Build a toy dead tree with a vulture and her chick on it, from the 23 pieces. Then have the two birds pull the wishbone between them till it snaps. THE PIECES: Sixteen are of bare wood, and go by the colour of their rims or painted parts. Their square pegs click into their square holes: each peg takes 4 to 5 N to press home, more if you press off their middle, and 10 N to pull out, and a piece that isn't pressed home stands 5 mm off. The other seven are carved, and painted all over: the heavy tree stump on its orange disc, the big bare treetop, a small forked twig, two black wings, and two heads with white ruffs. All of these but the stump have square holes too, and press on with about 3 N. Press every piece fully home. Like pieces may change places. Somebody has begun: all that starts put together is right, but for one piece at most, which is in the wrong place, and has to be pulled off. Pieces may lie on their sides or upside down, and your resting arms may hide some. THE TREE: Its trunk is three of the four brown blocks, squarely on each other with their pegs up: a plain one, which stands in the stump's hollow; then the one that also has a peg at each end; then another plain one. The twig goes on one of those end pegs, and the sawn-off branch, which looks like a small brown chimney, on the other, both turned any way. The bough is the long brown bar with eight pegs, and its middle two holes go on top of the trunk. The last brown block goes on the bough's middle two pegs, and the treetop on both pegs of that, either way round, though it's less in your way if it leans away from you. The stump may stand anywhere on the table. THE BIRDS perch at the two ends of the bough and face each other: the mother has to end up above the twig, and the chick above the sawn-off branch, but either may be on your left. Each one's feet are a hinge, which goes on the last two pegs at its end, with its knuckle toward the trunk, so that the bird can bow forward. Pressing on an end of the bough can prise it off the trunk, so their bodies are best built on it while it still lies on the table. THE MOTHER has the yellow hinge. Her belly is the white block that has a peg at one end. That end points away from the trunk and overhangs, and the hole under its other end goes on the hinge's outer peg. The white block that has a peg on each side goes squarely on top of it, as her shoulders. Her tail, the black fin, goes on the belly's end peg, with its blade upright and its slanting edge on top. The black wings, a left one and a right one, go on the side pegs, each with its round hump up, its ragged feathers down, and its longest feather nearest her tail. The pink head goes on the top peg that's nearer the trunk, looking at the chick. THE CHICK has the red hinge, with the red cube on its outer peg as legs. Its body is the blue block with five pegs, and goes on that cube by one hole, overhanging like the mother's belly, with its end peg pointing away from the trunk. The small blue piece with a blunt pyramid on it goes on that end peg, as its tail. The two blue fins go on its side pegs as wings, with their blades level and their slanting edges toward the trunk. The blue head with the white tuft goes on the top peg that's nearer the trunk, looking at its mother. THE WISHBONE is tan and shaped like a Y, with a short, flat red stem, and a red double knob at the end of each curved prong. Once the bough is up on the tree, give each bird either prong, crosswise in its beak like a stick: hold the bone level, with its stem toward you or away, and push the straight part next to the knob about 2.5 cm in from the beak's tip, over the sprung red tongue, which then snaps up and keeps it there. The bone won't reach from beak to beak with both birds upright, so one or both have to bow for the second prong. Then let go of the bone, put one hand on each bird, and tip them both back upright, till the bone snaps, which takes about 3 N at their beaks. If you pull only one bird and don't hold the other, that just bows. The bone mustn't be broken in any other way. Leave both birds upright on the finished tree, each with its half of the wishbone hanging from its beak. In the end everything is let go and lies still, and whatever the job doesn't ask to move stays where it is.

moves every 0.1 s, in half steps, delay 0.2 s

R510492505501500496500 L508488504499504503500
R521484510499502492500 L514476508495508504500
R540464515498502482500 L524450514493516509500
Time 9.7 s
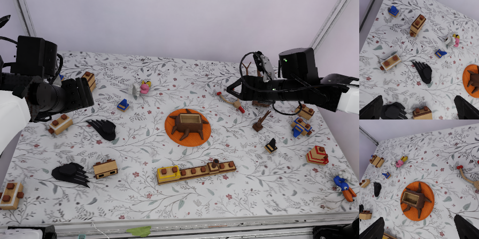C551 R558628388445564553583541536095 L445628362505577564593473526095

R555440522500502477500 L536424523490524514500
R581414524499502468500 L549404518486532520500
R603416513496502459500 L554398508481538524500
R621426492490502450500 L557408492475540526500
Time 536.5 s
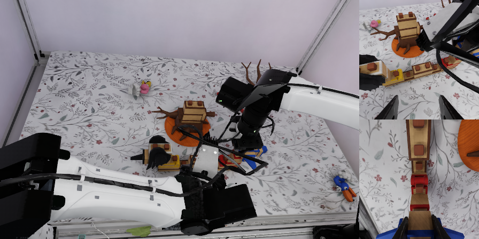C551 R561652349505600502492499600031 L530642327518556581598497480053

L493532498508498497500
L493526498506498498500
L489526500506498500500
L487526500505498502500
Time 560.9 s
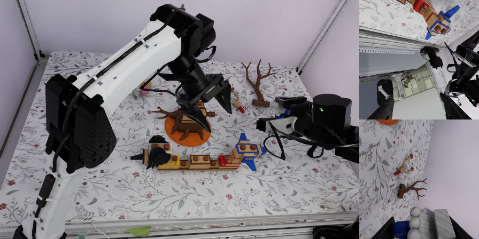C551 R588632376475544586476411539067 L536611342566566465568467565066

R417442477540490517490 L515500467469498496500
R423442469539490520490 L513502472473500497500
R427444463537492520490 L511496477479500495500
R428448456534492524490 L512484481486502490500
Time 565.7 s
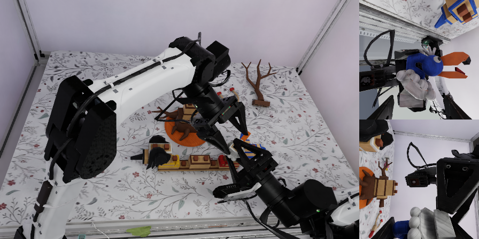C551 R545625334439492579498401489067 L548618332569556454566477572066

L512518491
L509514495
L507510495
L502508499
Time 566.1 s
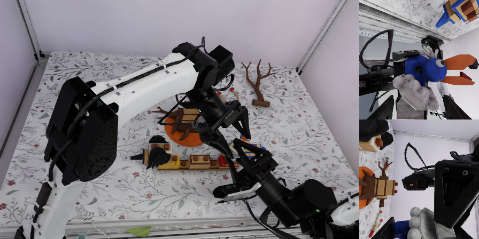C551 R545625335439492579498401489067 L550620330569556454566478572066

L499508498
L497508499
L497508499
L497506499
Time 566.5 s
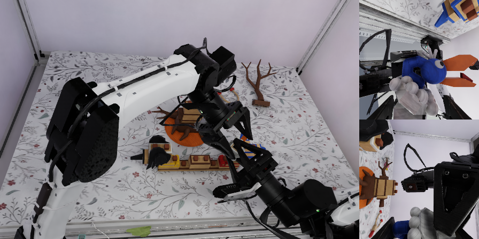C551 R545625335439492579498401489067 L551620330570555454565477572066

hold
hold
hold
hold
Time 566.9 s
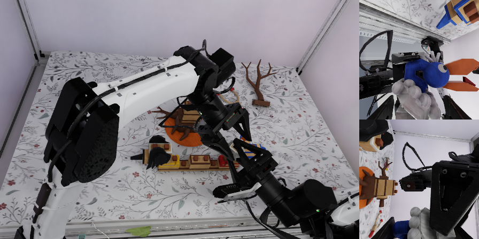C551 R545625335439492579498401489067 L551621330569556454565478573066

L500500500500500500465
L500500500500500500465
L500500500500500500478
L500500500500500500488
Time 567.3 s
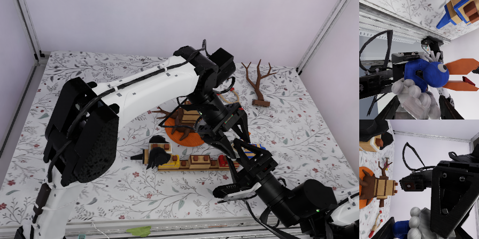C551 R545625335439492579498401489067 L551621330569556454565478573049

L500500500500500500488
L500500500500500500488
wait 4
R499500498500500500523
R499500498500500500523
R499500498500500500522
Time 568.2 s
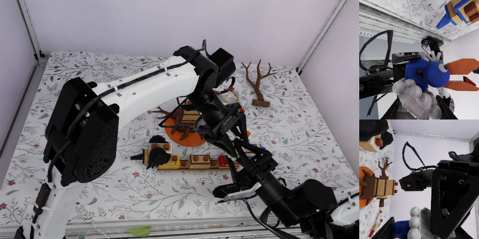C551 R545625335439492579498401489067 L551621330569556454565478573044

hold
R505500485
R511502472
R525504446502502499500
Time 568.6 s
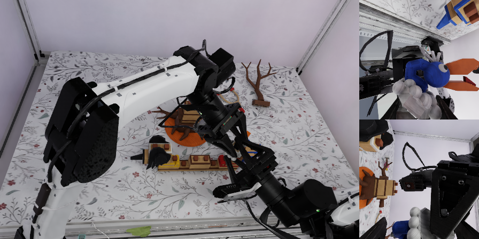C551 R545625335439492579498401489089 L551621330569556454565478573044

R540502428
R538496446503506503500
R546492451501508504500
R554492455501512504500
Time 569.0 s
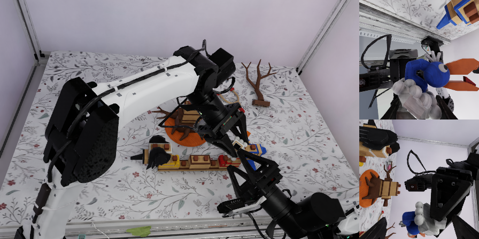C551 R547627325435493576496401488089 L551621330569556454565478573044

R562496437501510502500
R532476435498506501500
R503458450495506498500
R488454473495508498500
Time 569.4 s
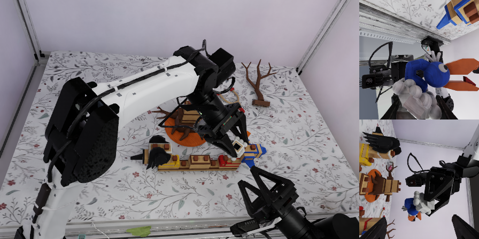C551 R553627315434492575496401486089 L551621330569556454565478573044

R467444486492506496500
R455450493493502492500
R457462499494502489500
R458452509492500490500
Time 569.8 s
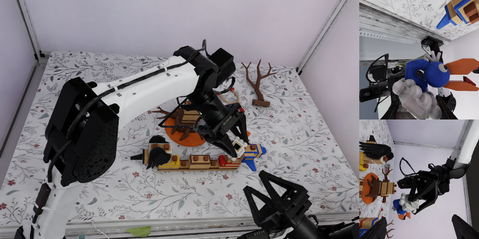C551 R551618309434492575498401489089 L551621330569556454565478573044

R459448515491498488500
R463452516491496488500
R467442521488494490500
R471444526486492486500
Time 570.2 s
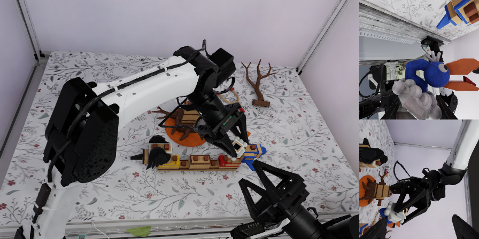C551 R545609311435496576496400492089 L551621330569556454565478573044

R477456523489494487500
R481450530484490485500
R488454536480484480500
R494456547474478475500
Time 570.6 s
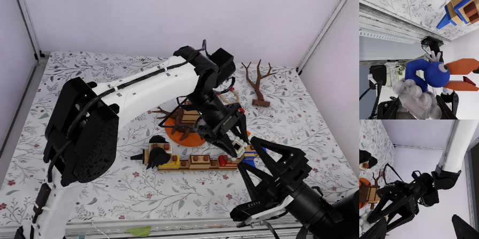C551 R541599315433502574493400497089 L551621330569556454565478573043

R504460552467472474500
R512490538463466469500
R512516527460462466500
R510542511458458466500
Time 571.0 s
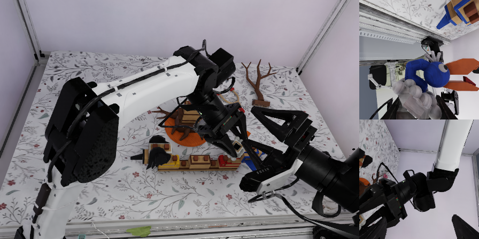C551 R541589324428514568486401506089 L551621330569556454565478573043

R511550500455456470500
R512548491455454476500
R511534483453452483500
R511526479453452489500
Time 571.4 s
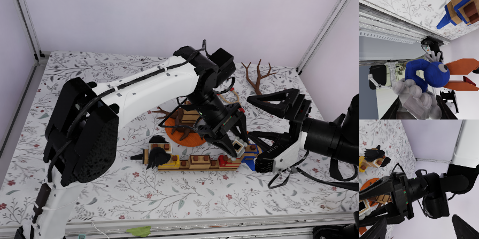C551 R544593331423537551469407520089 L551621330569556454565478573043

R512520474453452494500
R515518471454450498500
R516518469455450499500
R520518467455450504500
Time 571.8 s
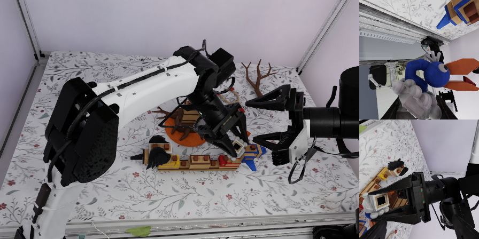C551 R547599332418550528459415533089 L551621330569556454565478573043

R522516466453452506500
R527516464453452511500
R534524464452454513500
R542540463450456516500
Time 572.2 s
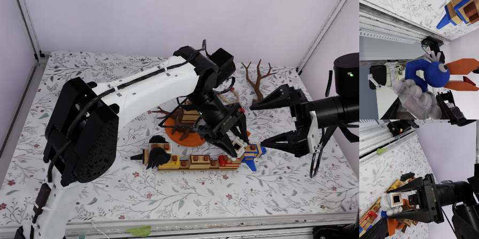C551 R552601331414551502454422543089 L551621330569556454565478573043

R546554464448458515500
R534542464460466513500
R526534465468472512500 L500494500501500497490
R517532466474476512500 L502490499503502497490
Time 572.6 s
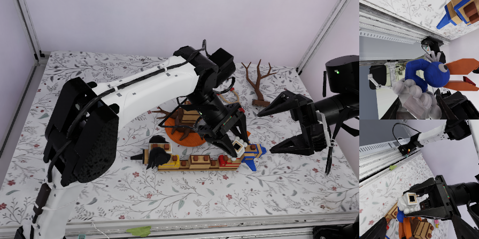C551 R559606330412543480453428551089 L551621330569556454565478573043

R520536473477482508500 L503488501
R517532481482486509500 L503486501
R514522486486488509500 L503482501505502496490
R510518488488490509500 L502482499505504496490
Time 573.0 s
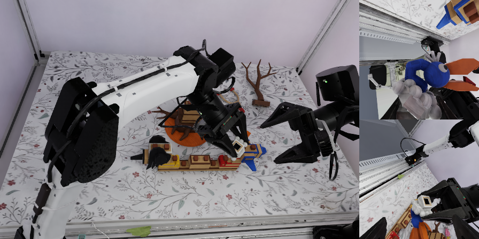C551 R562612327413537468451432555089 L551621330569556454565478573043

R509516488488490507500 L502484499503504497490
R509516488488492507500 L501484497503504497490
R509518490488492507500 L502488499505504496490
R509518490487492505500 L501492497503504497490
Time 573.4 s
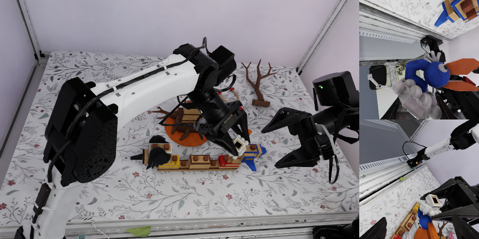C551 R564614326413534465452432556089 L551619330570555455565477572043

R507512491489494504500 L501492497
R504506492491494503500 L501492497
R502508493490494502500 L501492497
R502506495492496501500 L501492497
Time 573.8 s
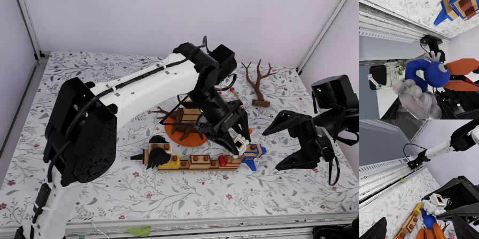C551 R565616326412531463452432556089 L551619330570555455565476572043

R502506495492496501500 L502492499
R502506495489496500500 L502496499
R502508495491496499500
R502508495491498499500 L501504497
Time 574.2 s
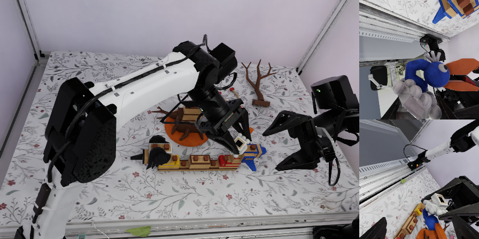C551 R565616325412530462452432556089 L551618330570555455565474571043

R502504495 L502506499
R502502495 L502506499
L500506500
L500504500
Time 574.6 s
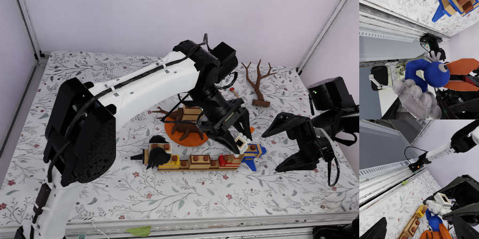C551 R565617325413529460452434557089 L551617330570555455566474570043

L501506502
L501506502
R509524490492498503500 L502488499506504498490
R520550480488496507500 L504470499511506494490
R527570475483496511500 L506454498516510490490
R509556473488496515500 L505436492522514484490
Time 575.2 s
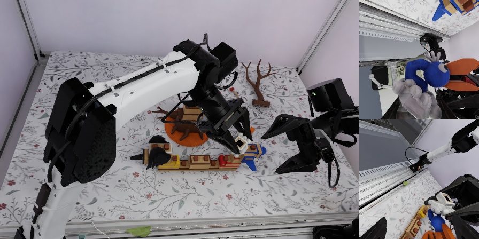C551 R566619324413528459451436559089 L551616330570555455566473570043

R487536475497494516500 L503428486527520481490
R477508485504494518500 L499446485522516485490
R463488486508496516500 L498456482526518484490
R457482486507498514500 L494466479528520483490
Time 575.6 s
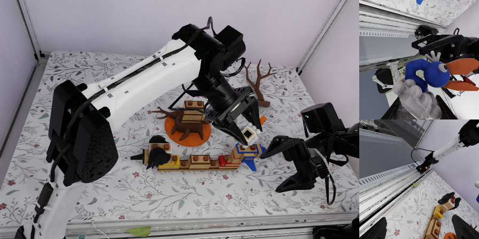C551 R569632319413523456451443566089 L553605329573553457567458561043

R456480484506500511500 L494462477534524477490
R458478490506504511500 L496452476542526470490
R469482503507508508500 L495452474545526466490
R479486512508510505500 L492450473548526463490
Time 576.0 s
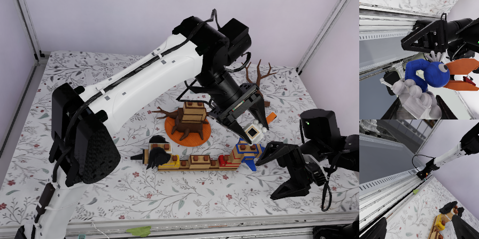C551 R565631314414518452451441565089 L553601326572553456569447549043

R484488514510508503500 L494452472550526462490
R486492514510508503500 L496458476551526460490
R487494511509506501500 L499468479551526460490
R487496511509506501500 L499476481551526460490
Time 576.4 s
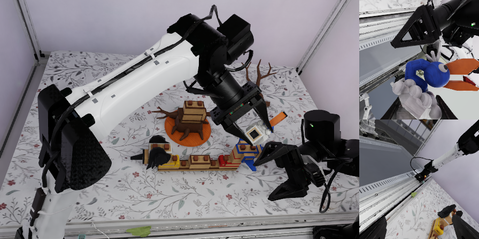C551 R563630313414516452453441565089 L552597322574551456566431530043

R488496509507506502500 L501476480553526459490
R490494508507504502500 L501476480555526459490
R494494507 L501478480556526456490
R497496503 L499480481556526456490
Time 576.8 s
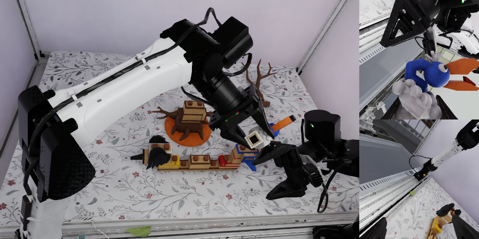C551 R562630314413517454454439565089 L551596318575549456558419508043

R499494503 L500486483556524456490
R498494501 L503490484556524456490
R500494500 L502496482556524456490
R500494500 L502500482558524455490
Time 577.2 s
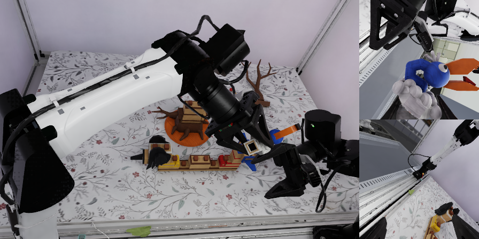C551 R562630315412517456455439565089 L550596314577547457545412484043

L502510482557524453490
L503516484557524453490
L501532485557522453490
L502546487557522453490
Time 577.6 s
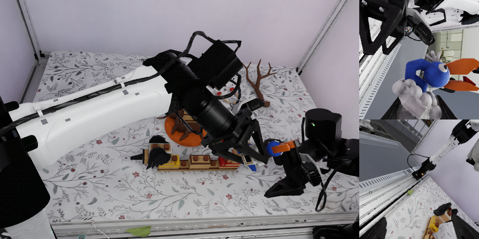C551 R561629315412517456456438564089 L549601309578544457529412462043

L504530492547516459490
L507530495544514463490
L508532497541512461490
L500550489542512463490
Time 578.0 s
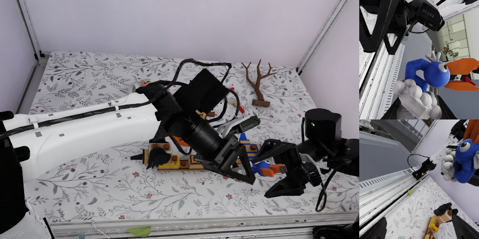C551 R562629315412517456455438564089 L547612305580542456513418445043

L499562492535510468490
L505560496532508471490
L508546505528504473490
L511540507523502477490
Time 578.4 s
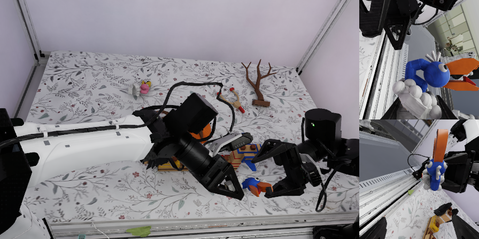C551 R562629315412517456455438564089 L545624302580540456503424435043

L512544509518500480490
R486502492 L512530509513500484490
R474504486 L510518509510500488490
R474504488 L510498511511498490490
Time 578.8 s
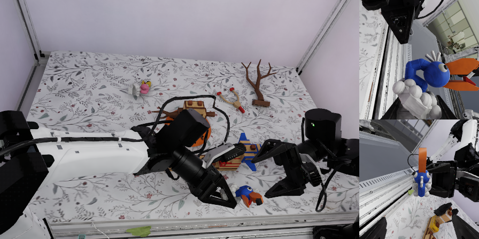C551 R562629315412517456455438564089 L544632302582538457497428431043

R469512492 L510494509511498490490
R470516498497508497500 L507496508510498492490
R468518499497508497500 L507498508508498493490
R477518500497508497500 L505500507507498495490
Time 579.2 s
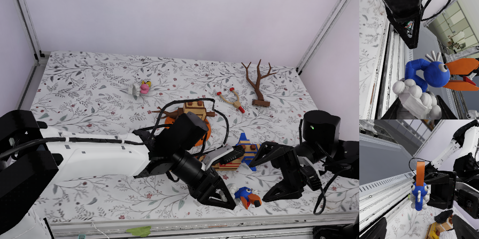C551 R559628312413516452454436562089 L545634302583537457495429430043

R480520503499510496500 L502502506
R482520504498510494500 L501504504
R481524501498508494500 L501504504
R478526499495508493500 L501504504
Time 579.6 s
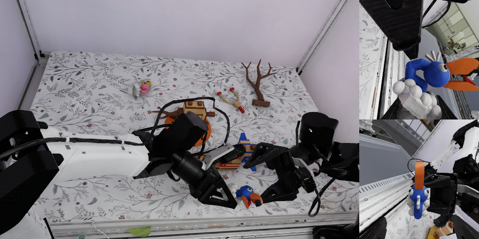C551 R555628311413515453455435562089 L545633302584535458493431428043

R478524499496508495500 L501504502
R482520502496508495500
R488516507497510497500
R493516509498510494500
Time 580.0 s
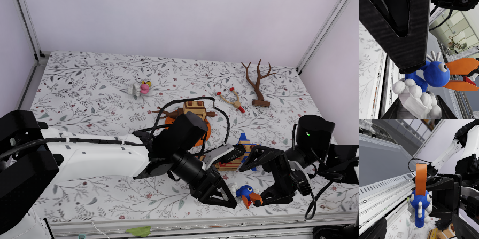C551 R553629309414516452454436562089 L546633303584536459493432427043

R495516508498508494500
R496518506498508494500
R496518506496506495500
R497516503496506495500
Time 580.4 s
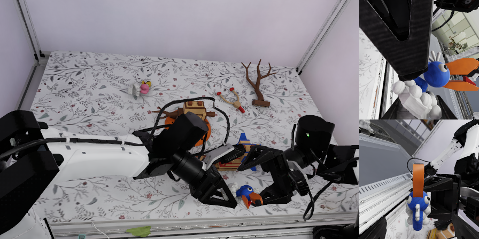C551 R552629309413515453455436562089 L546633303584536459494432427043

R499516503497504497500
R502512499
R502508499
hold
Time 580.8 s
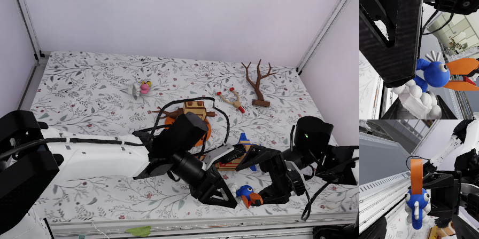C551 R552630310412516455455437564089 L546633303584536459494432427043

hold
hold
R488502491500500500476
R477506485498500501476
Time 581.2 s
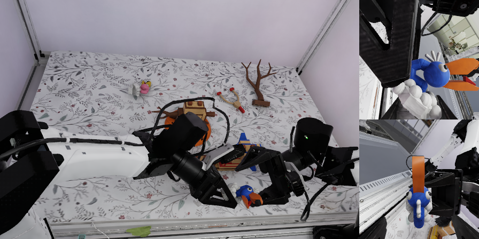C551 R552631310412516455456437564089 L546633303584536459494432427043

R476506486498500501484
R475502490
R477498496
R478494497
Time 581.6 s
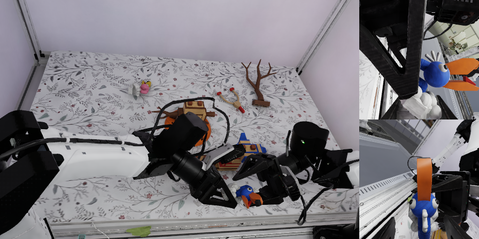C551 R549633307413517454454439564066 L546633303584536459494432427043

R477494496
R480490499
R478488499
R477488502
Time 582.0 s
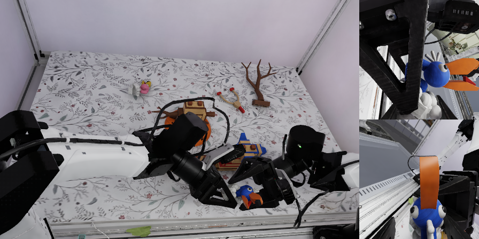C551 R547634306413517454454439565066 L546633303584536459494432427043

R477486502
R481484505
R485478506502500506500
R488476507502500506500
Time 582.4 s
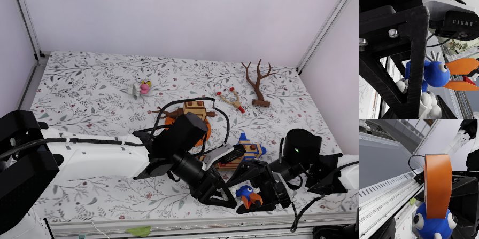C551 R545636304413518454454440565066 L546633303584536459494432427043

R488476507505500507500
R488476507505500507500
R489478506504500505500
R492486503
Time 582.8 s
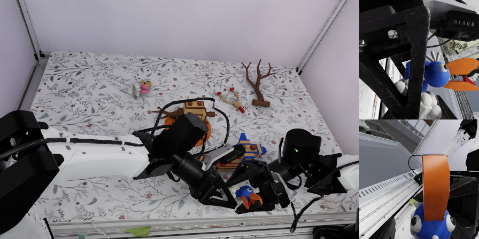C551 R544635305413517454454440565066 L546634303584536459494432427043

R498496501
hold
hold
hold
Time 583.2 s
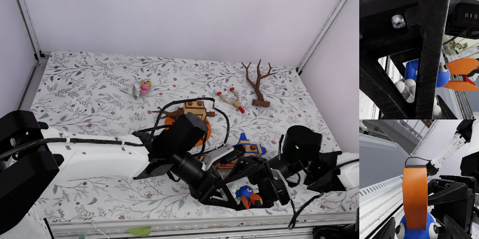C551 R543632305412516455456438565066 L546634303584536459494432427043

hold
hold
hold
hold
hold
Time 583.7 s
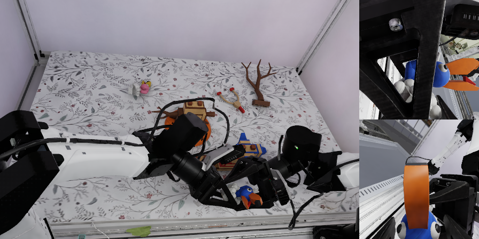C551 R543633305412516455455439565066 L546634303584536459494432427043

R500498500501500502464
R500498500501500502464
R500498500501500502477
R500498500501500502489
